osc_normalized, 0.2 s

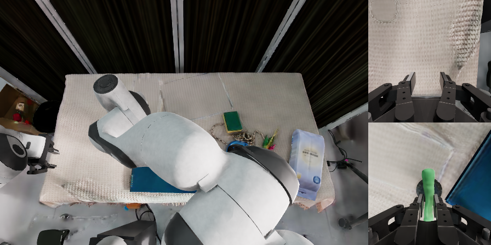R 481 230 70, -1 -1 -100, -84 -54 1, 16. L 322 498 111, 0 -9 -100, -100 -4 0, 41. Camera 195 5 869, 37 2 -93, 6 -100 0

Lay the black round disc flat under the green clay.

[0.004, -0.002, -0.102, 0.000, -0.007, -0.230, 1.00, 0.002, 0.000, 0.001, 0.000, 0.000, 0.000, 0.03]
